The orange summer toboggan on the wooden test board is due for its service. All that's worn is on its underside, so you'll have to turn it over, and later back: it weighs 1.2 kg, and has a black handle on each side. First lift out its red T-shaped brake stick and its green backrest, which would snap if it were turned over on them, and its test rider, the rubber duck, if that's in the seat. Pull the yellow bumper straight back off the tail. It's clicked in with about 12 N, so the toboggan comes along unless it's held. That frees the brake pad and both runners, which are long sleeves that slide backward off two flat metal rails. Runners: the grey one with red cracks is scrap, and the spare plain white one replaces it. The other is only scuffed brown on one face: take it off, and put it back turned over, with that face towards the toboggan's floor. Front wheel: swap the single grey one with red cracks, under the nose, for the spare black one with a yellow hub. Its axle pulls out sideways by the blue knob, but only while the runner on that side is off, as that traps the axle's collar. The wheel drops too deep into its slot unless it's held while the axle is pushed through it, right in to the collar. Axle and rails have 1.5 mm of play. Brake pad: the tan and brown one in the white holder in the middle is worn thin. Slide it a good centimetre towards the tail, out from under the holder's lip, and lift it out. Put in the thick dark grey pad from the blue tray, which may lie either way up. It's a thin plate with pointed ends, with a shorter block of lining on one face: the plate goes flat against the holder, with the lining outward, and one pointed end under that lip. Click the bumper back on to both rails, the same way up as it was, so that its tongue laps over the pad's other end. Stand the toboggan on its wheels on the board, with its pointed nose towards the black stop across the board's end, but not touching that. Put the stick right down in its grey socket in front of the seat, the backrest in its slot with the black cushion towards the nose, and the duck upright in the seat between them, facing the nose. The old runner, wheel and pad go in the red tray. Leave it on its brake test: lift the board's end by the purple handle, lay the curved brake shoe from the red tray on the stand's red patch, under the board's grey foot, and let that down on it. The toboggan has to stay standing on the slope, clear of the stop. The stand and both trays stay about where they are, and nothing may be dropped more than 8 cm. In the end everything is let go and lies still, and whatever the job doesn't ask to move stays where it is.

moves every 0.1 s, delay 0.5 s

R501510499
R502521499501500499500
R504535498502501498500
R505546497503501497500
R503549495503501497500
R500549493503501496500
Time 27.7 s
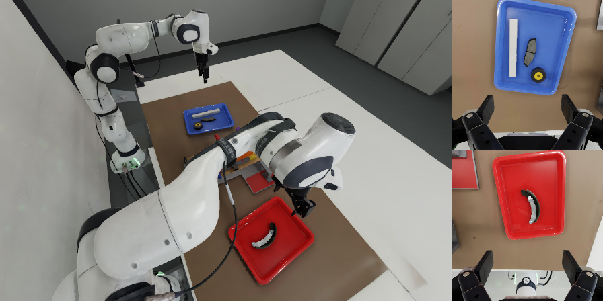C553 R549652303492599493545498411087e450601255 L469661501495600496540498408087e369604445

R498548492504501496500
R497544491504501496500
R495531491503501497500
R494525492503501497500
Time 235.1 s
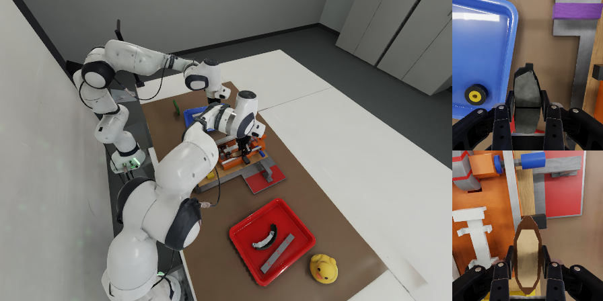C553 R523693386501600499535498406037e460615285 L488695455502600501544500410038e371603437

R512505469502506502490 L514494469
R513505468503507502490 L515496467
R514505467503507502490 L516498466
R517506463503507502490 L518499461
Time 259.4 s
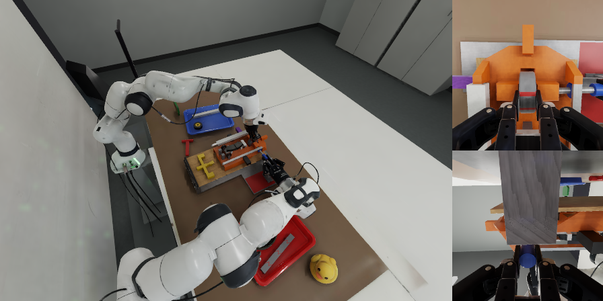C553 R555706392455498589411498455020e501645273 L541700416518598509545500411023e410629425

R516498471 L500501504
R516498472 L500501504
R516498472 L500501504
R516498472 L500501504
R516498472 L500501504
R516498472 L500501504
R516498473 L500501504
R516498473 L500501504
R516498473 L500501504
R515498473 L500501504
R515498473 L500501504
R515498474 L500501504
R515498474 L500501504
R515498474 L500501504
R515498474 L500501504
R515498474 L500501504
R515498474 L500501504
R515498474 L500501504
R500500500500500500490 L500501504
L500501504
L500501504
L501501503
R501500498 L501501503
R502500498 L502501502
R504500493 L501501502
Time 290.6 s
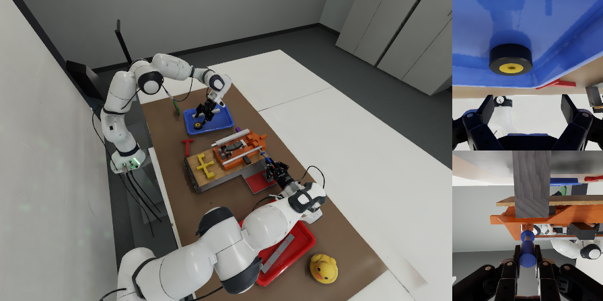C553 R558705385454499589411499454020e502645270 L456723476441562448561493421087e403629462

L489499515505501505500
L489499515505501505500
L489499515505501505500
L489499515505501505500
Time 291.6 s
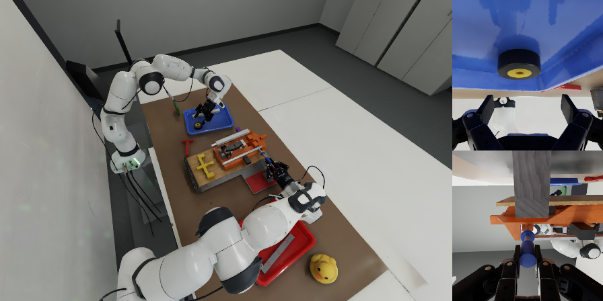C553 R558705385454499589411499454020e502645270 L454725479439562450561496421087e404630462

L498498499
L498498499
L498498499
L498498498
L499498498
L499498499
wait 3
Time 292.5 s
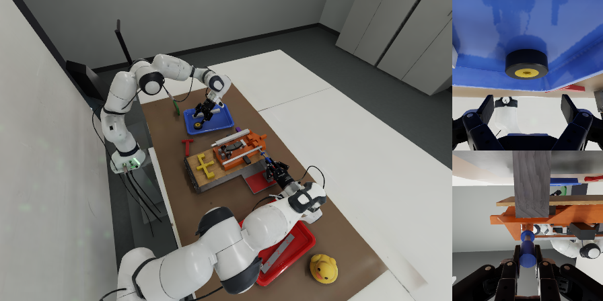C553 R558705385454499589411499454020e502645270 L453725480438562452561498421087e404630462

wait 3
L500507499
L500515499
L500522499
L500527500
L500528500
L499524500
L499520500
L499517500
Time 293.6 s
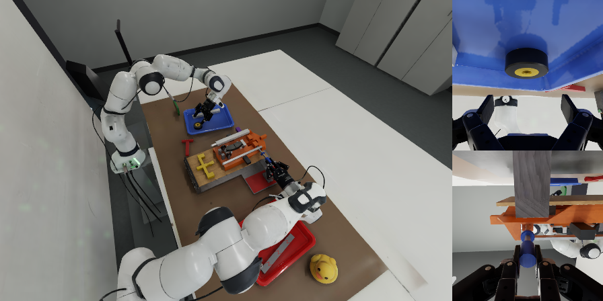C553 R558705385454499589411499454020e502645270 L453725480438562452561499421087e404630462

L500516500
L499516499
L499517499
L499516499
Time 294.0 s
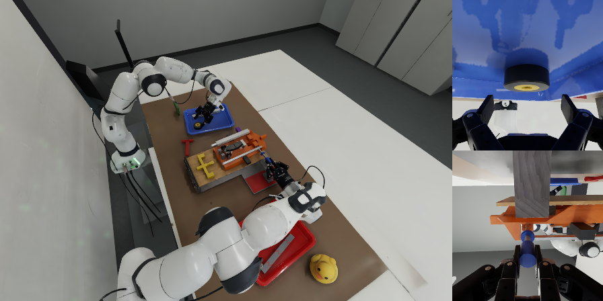C553 R558705385454499589411499454020e502645270 L453731480437561452561500421087e406632463

L499513499
L499511499
L499509499
L499508499
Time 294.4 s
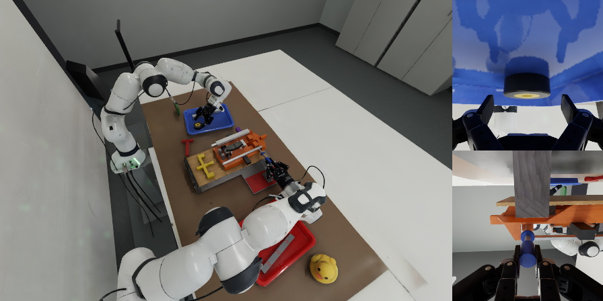C553 R558705385454499589411499454020e502645270 L453733480437561452561500421087e407634463

L498506499
L498504499
L499502499
hold
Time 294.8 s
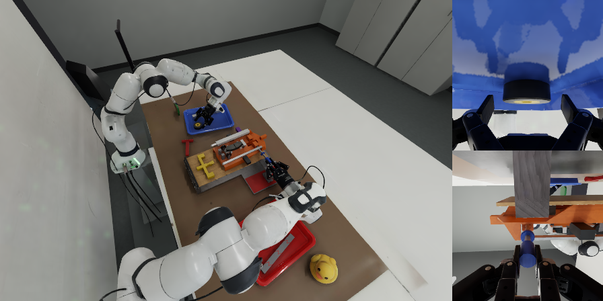C553 R558705385454499589411499454020e502645270 L453735480437561452561500421087e407634463

hold
hold
L500499500499501499460
L500499500499501500460
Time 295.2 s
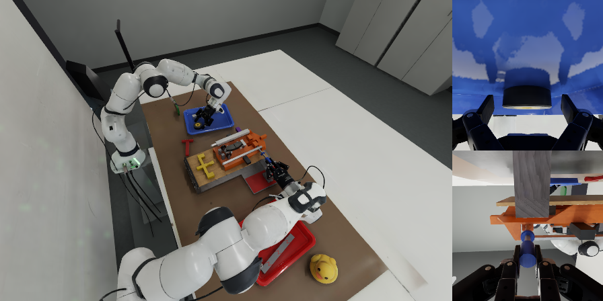C553 R558705385454499589411499454020e502645270 L453737480438562452561501421087e407634463

L500499500499500500460
L500499500499500500460
L500499499499500500460
L500499499499500500460
L500499500499500500460
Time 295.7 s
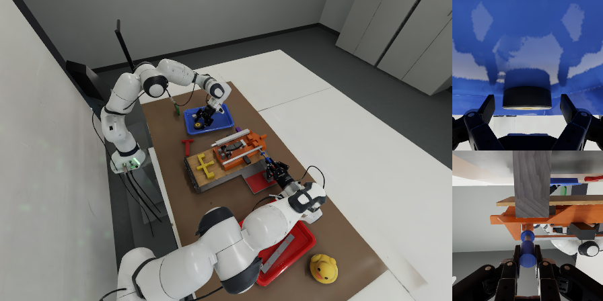C553 R558705385454499589411499454020e502645270 L453737480438562452561500421077e407634463

hold
hold
hold
hold
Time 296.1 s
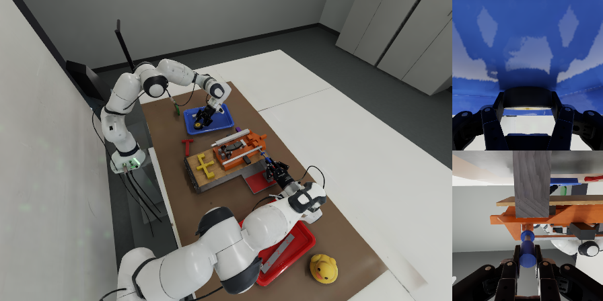C553 R558705385454499589411499454020e502645270 L453737480438562452561500421062e407634463

L500488499
L500477500
L503462498498501498490
L506448496498502496490
L515442490495505489490
L522440484493508483490
L528442477491510479490
L530444473489511478490
L530447472489511478490
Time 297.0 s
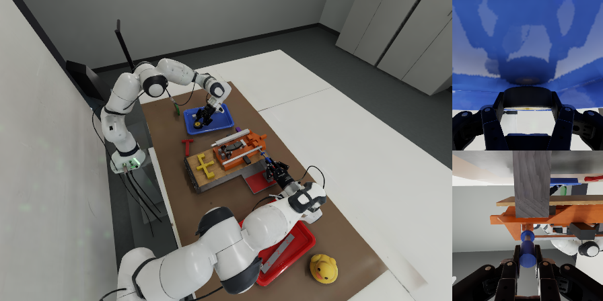C553 R558705385454499589411499454020e502645270 L453733480437561452560499420062e406633463

L531449473489512478490
L532450474490512477490
L533451475490513477490
L535454474491513477490
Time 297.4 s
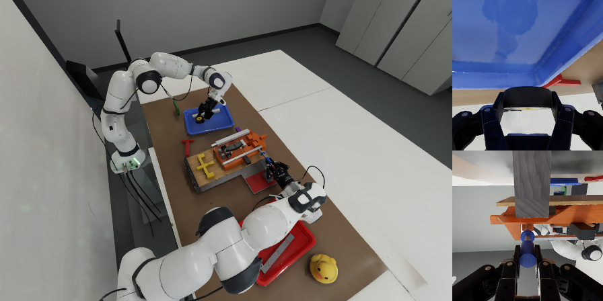C553 R558705385454499589411499454020e502645270 L459719477443568454551486415062e402626460

L536457474492513476490
L538462472493513477490
L539466471493514477490
L529474478495510483490
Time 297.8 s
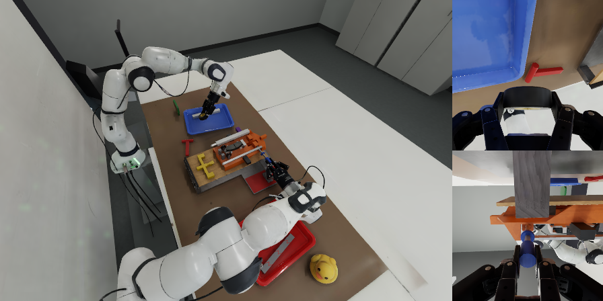C553 R558705385454499589411499454020e502645270 L467705470451575455534468411062e397621457

L531478477495510483490
L534480475495511482490
L528483479495509486490
L531484475496510485490
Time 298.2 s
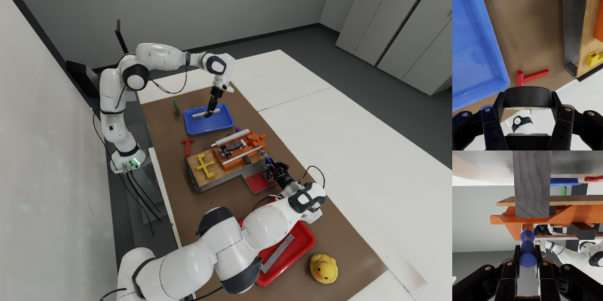C553 R558705385454499589411499454020e502645270 L477695463462581456511457411062e394618454

L535485473496511483490
L532487477496509485490
L534488474497510485490
L537489473497511484490
